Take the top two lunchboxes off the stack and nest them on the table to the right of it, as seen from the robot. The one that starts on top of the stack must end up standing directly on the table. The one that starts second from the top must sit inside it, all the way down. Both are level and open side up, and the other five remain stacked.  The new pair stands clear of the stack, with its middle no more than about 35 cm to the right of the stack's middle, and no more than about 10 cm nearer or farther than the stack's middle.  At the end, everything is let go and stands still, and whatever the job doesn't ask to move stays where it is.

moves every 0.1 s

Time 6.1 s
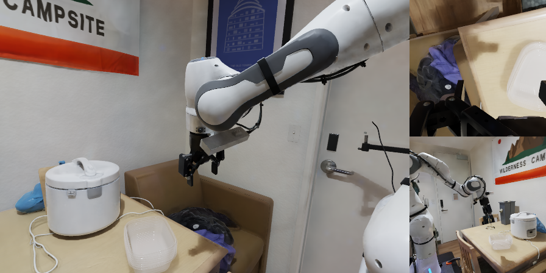C509 R505555409506596526422521440088e594460323

R490506499499501500460
R480512498497503501460
R467519497496504502460
R457523497494506502460
R456522497494506502464
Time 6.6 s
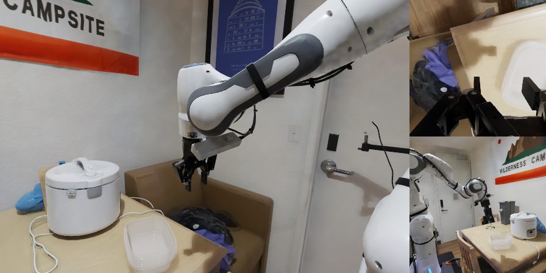C509 R499560408506597524421519442049e589460327

R453523497493506503475
R451523498493507503485
R449524497493507503495
R448525497493507503500
R447526496493507503500
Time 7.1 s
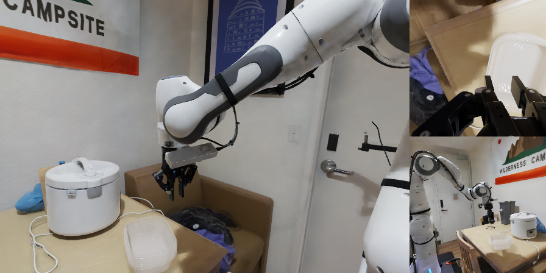C509 R484569407505599517417513446028e577461338

R447526496493507503500
R447525497493508503500
R447525497492508503500
R447525497492508503500
R449524497493507503500
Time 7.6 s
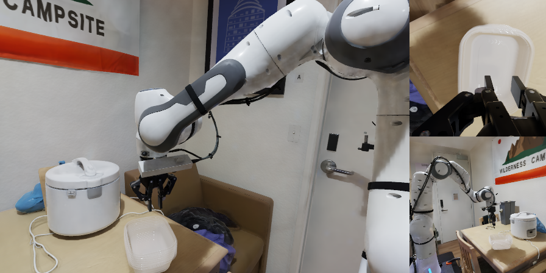C509 R470577406503599510413507451028e565464347

R454522497494507503500
R459518497494506502500
R465514498495505502500
R474509499496504501500
R479506498497504501500
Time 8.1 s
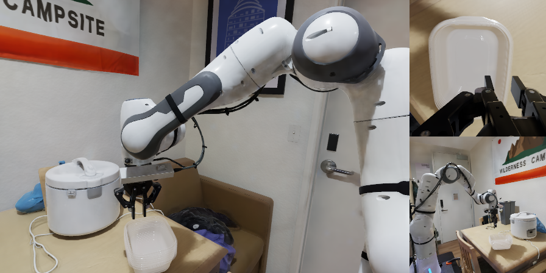C509 R457585406501600504411503455028e556470355

R482505497497504501500
R484504496497504501500
R484504496497503501500
R485504497497503501500
R485504497497503500500
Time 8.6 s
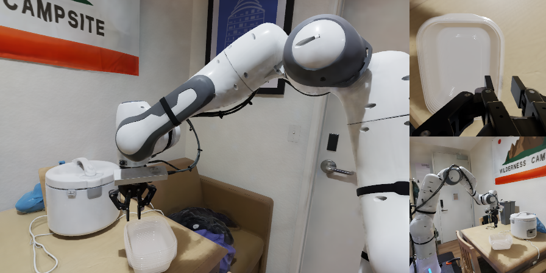C509 R454587406500600502410501457028e553472357

R485504497497503500500
R488503496497503500500
R491502496498503500500
R494500496498503500500
R495499497
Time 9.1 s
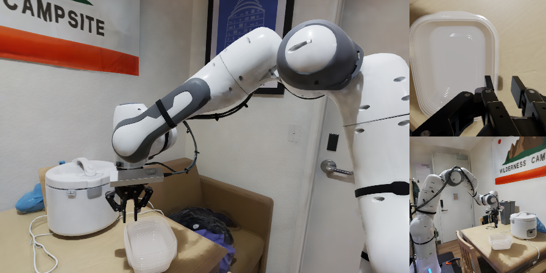C509 R451588406500600501409500458028e551474358

R496498497
R496498497
R497499497
R498500498
R500500499
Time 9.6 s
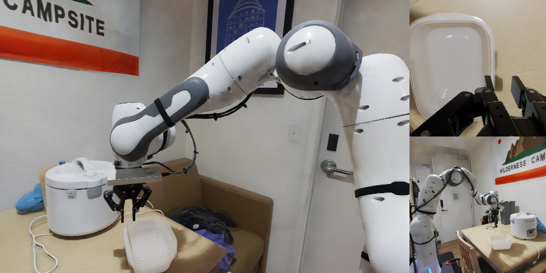C509 R450588405499600500409499460028e550474358

hold
hold
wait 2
R499510505500499500500
R497519510
R496529514500498500500
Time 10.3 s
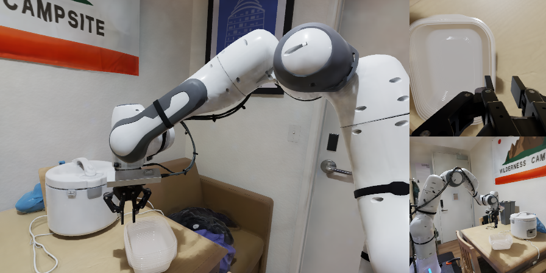C509 R450590405501600499408500460028e549475359

R494534516501497500500
R493532517501496501500
R493528515502495501500
R495523513503495502500
R496518512503495502500
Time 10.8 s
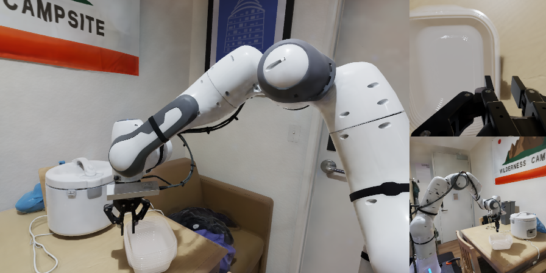C509 R449601407501600497408500461028e545480364

R497514511503495501500
R498510510503495501500
R498509510504495501500
R498509509504495501500
R499510509504496501500
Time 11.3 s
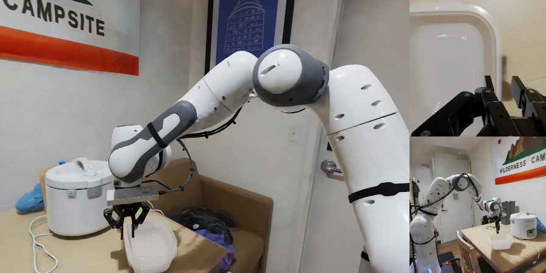C509 R449605408501600497408500460028e543482365

R499511508503496501500
R499508508503496502500
R499505508504496502500
R499503508504496501500
R500501508504496501500
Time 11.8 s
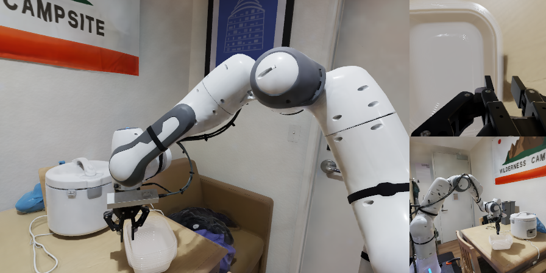C509 R448607408501600497408499460028e543483366

R500501507503496501500
R500501507503496501500
R500501506503496501500
R501502504502497501500
R501502501
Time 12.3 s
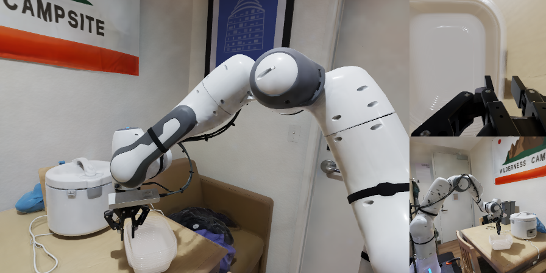C509 R448607410500600500410500457028e543483366

R502501499
R502500498
R502500498
R502499499
R502499499
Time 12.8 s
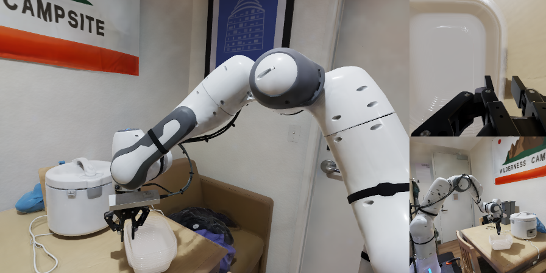C509 R448607410500600500410500456028e543483366

R502498500
R501498500
R501497500
R501497500
R501498499500500500471
R501498499500500500471
R501499499500500499474
R501499499500501499485
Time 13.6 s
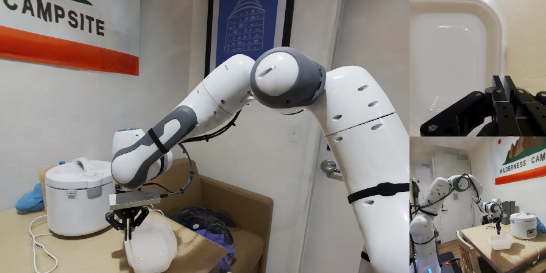C509 R448607410499600500410500456009e543483365

R501500499500501499491
R501500499500501499491
R501500500500501499491
hold
hold
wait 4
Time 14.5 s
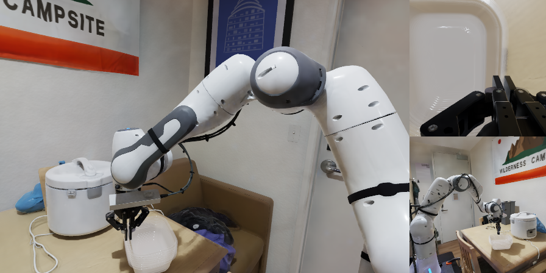C509 R448607410500600500410500457009e543483365

hold
hold
hold
R499495500
R499490500
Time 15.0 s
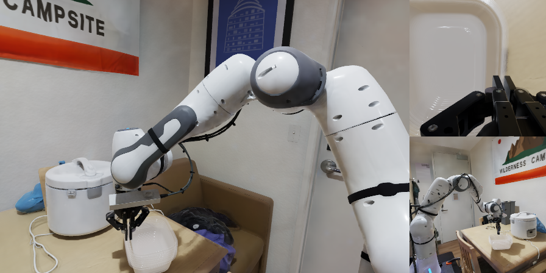C509 R449607410500600500410500457008e543482365

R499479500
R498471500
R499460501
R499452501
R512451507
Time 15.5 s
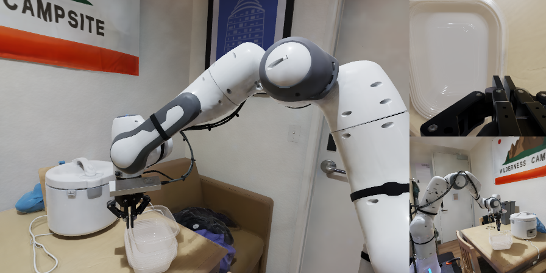C509 R449597411502600502409502458008e546479363

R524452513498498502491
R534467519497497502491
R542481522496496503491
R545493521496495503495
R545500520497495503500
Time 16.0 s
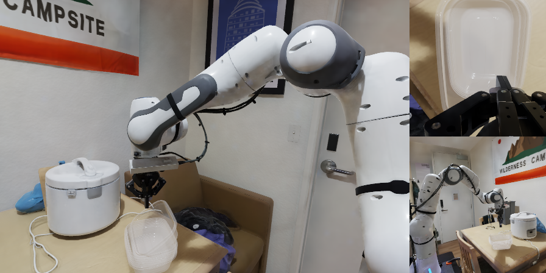C509 R462584420503600502409503458000e555472360

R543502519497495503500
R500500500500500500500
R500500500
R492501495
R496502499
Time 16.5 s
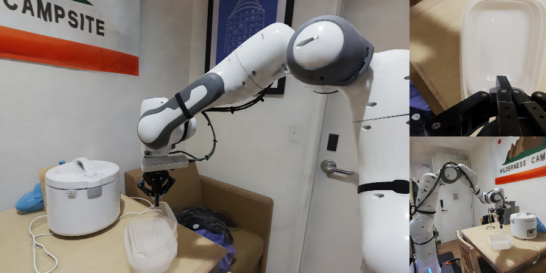C509 R468583422504600502409504458000e558471359

R499502502
R499502502
R498502502
R498502502
R505502502503499494533
R512503503507500487533
R516504502510501482531
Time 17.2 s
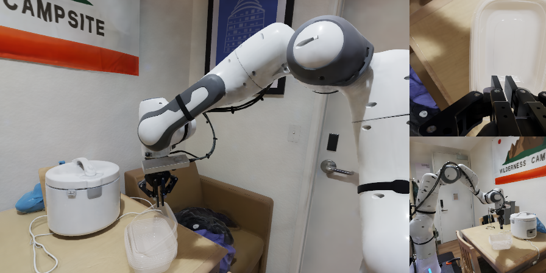C509 R472584423511599506410512458017e557471359

R515505501511502480521
R512507501511502479510
R511510504512503479500
R508514506509502483500
R504515506506502488500
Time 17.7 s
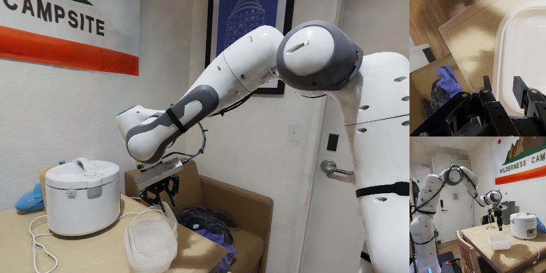C509 R479586423535592519416540462033e552474359

R502515506504502493500
R501512506502501495500
R500510505501501497500
R499509503
R499509502
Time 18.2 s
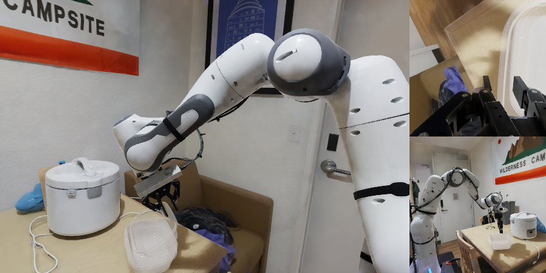C509 R481591425540590520418545464033e549476360

R498509502
R497507501
R496505500
R495504500
R494503500
R494503500
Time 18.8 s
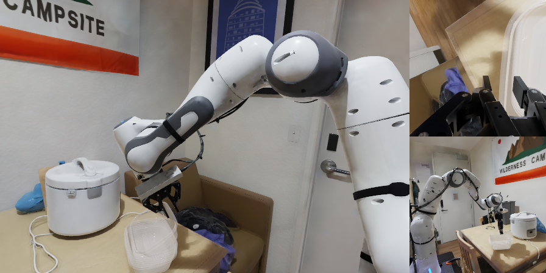C509 R482592425541589520418545465033e548476361

R495503500
R495502500
R497502501
R498501501
hold
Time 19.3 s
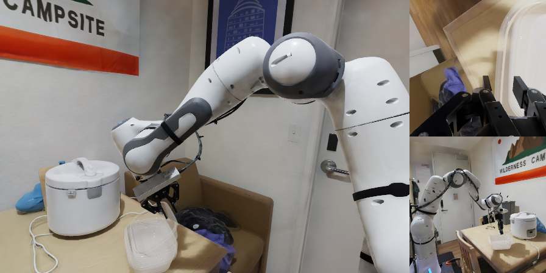C509 R480593425541589520418545465033e547477361

hold
hold
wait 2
R500500499500500500467
R500500499500500500467
R500500499500500500470
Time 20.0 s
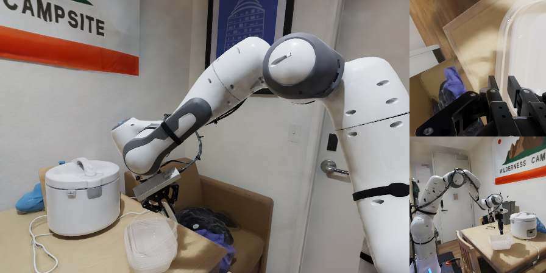C509 R480593425540589520418545465015e547477361

R500500499500500500481
R501500499500500500490
R501500500500500500490
R501500500500500500490
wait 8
R501494500
R501489500
R502478500498499503490
R503468501496499507490
R512461506492497513490
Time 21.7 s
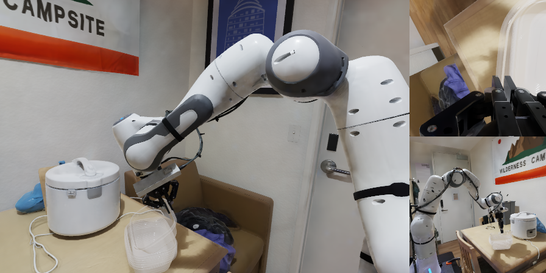C509 R480590426539590521417544465010e548476360

R521458509488495518490
R533466514486494521490
R542475516485494522490
R536485510488494517490
R536492509489494517490
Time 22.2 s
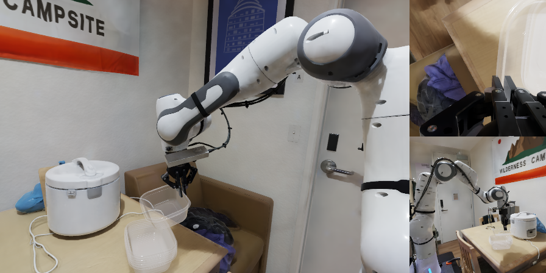C509 R489579435517598509411519458010e563468357

R533496509489493518490
R525498505491494516490
R530497511494495511490
R533496514497496506490
R533496515498497504490
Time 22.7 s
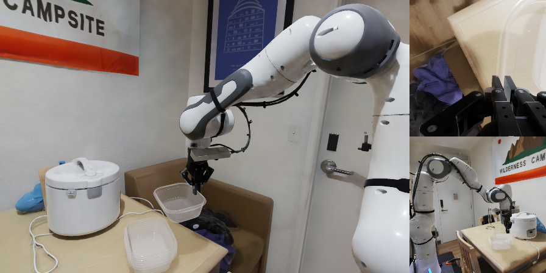C509 R502579442503600501411503454010e570465356

R534502517499497504490
R534508518499497504490
R532511517499497503490
R526522513499498503490
R519531510499498503490
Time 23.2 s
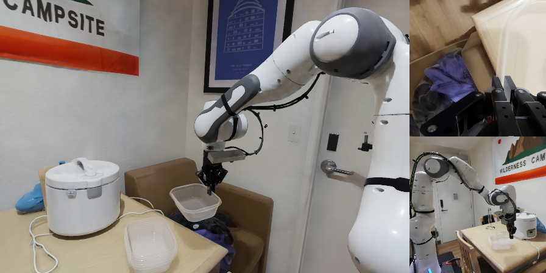C509 R515584449503600501411503454010e573466358

R513537508498498503490
R507539505498497503490
R502535504498497503490
R498530502499498503490
R497524501499498503490
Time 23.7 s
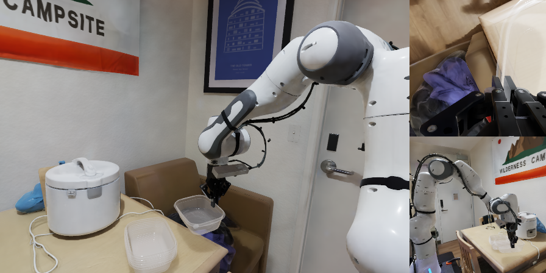C509 R519597451502600500411502453010e570468364

R497516501499498503490
R497512501499498503490
R497509501499498503490
R498509500499498502490
R498510500499498502490
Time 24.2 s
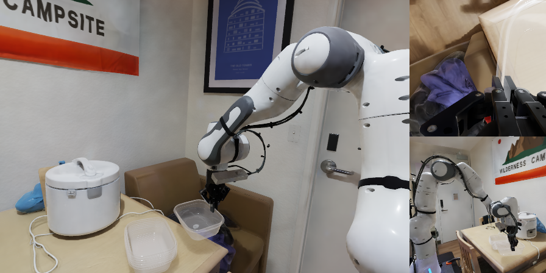C509 R519602451502600500412502453010e569470366

R498510500499498502490
R498511500499498502490
R498508500499498502490
R498505501
R498502501500498502490
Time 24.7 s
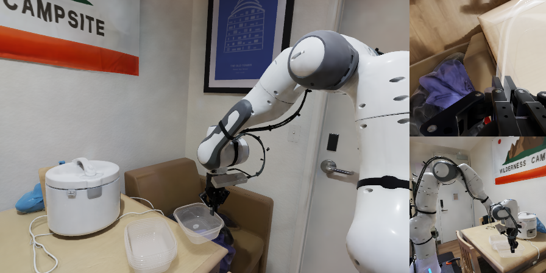C509 R519605451502600500412502453010e568471368

R498500501500498503490
R498500501
hold
hold
hold
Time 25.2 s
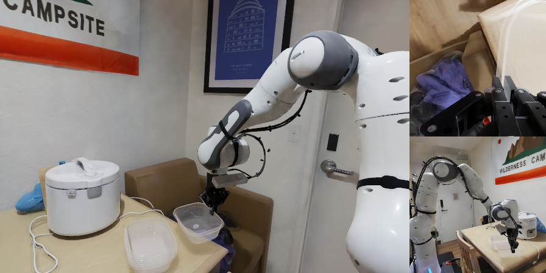C509 R518605451500600500412500452010e568471368

hold
hold
hold
hold
R499506499
R499512499
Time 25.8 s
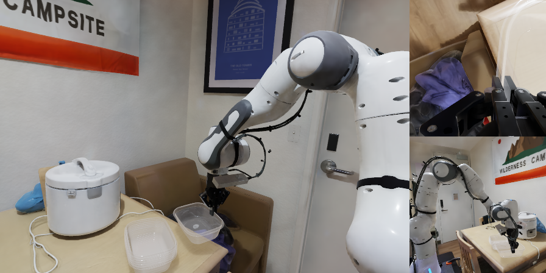C509 R518605451500600500412500452010e568471368

R499520499
R499524500
R499524500
R498521501
R498517501
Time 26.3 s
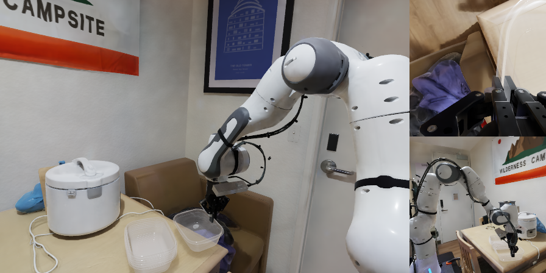C509 R519612451499600500412499452010e566473371

R498514502
R498512502
R498511502
R498511502
R498511502
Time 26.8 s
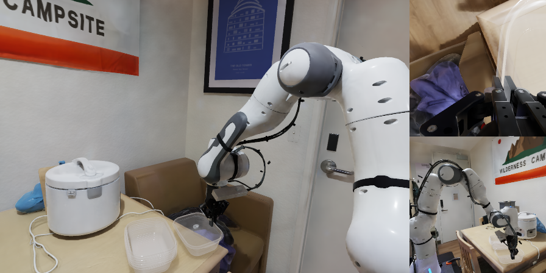C509 R519617451499600500412499452010e565475373

R498508502
R498506502
R498505502
R498505502
R498505502
R498505502
R498504502
R498503501
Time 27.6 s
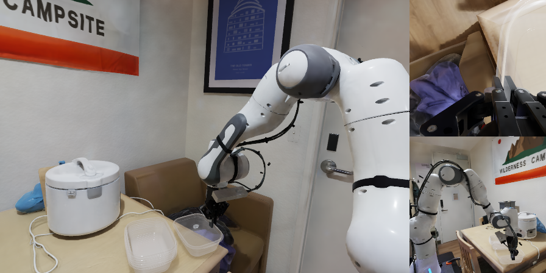C509 R519618451499600500412499452010e565475374

R498502501
R498502501
R498502501
R498502501
R499502500
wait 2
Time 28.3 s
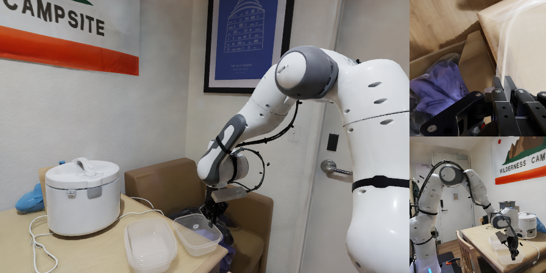C509 R518618451499600500412499452010e564476374

hold
hold
hold
R500500499499500499514
R500500499499500499514
R500500498499500499514
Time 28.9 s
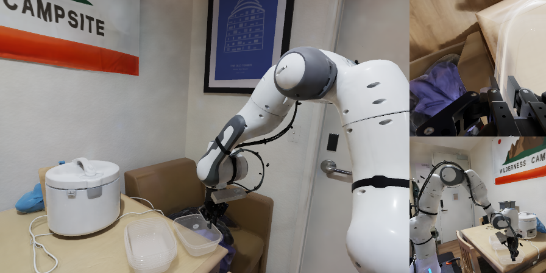C509 R518620451499600499413499451021e564476375

R501497500500501499505
R502492502
R503491503
R503491501
R504493499
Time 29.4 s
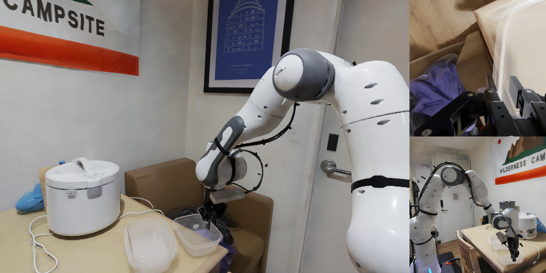C509 R517620451499600499412499452023e564477376

R505494498
R504496498
R503498498
R502500497
R502501497
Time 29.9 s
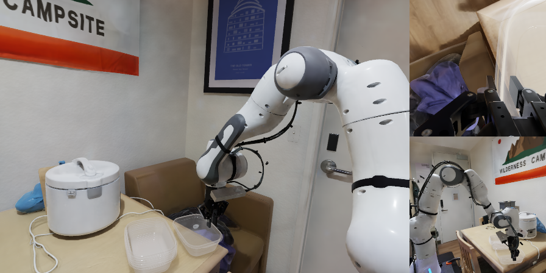C509 R518618452500600500412500452023e564476375

R501501497
R501501498
hold
hold
hold
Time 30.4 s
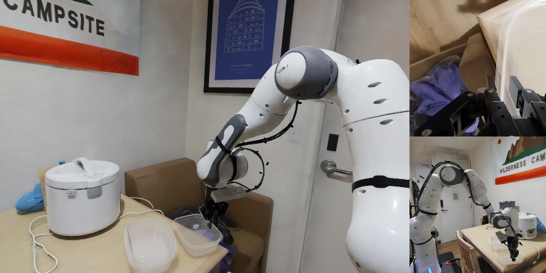C509 R519618451500600499412500452023e565476374

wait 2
R499488501
R499476501
R498458500
R498443497
R484441486499500500505
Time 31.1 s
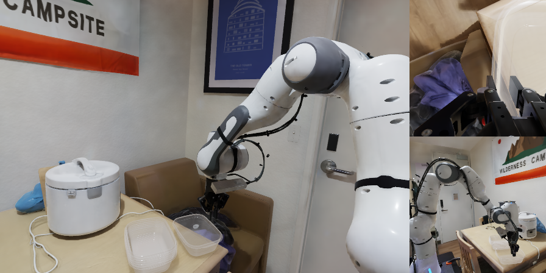C509 R518608452500600501412500452024e567472370

R470444476499500500505
R460462469
R456479466
R457492467
R472500478
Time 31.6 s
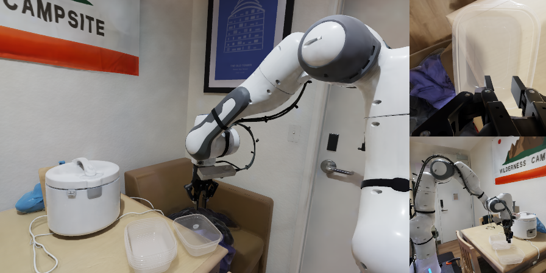C509 R503595441499600501412500452028e568468360

R473502480498502499500
R471502480
R464502477
R470502482
R467502482
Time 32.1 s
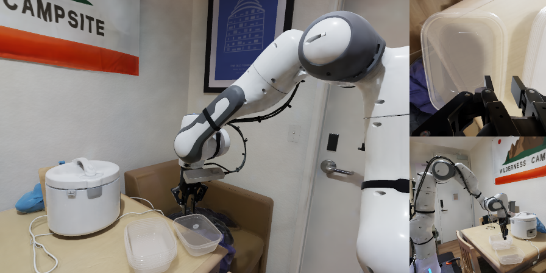C509 R493595433499600501412500453028e565468358

R464502482
R459502480498501499500
R466503486
R464504485
R462505484498501499500
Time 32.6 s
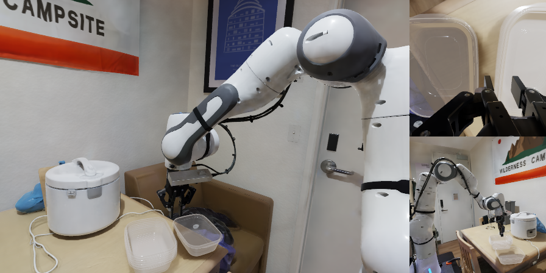C509 R483594425499600501411499454028e562468357

R456505481
R464505485
R462505484498501498500
R461505484
R456505481498502499500
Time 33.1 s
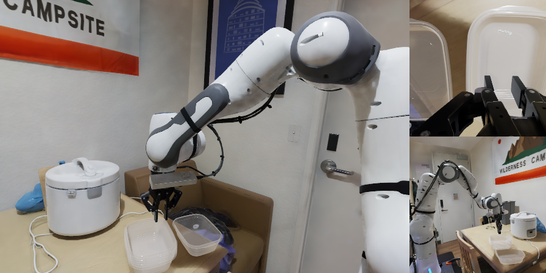C509 R471594417499600501411500455028e558470357

R464505486
R465506486
R467506487
R467505488
R469505488
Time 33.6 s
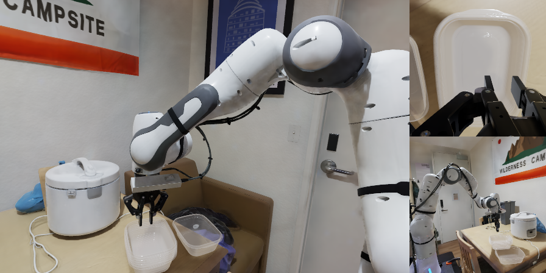C509 R461594410499600501410499456028e554472357

R476505493
R479506495
R481506496
R482505496
R482505495
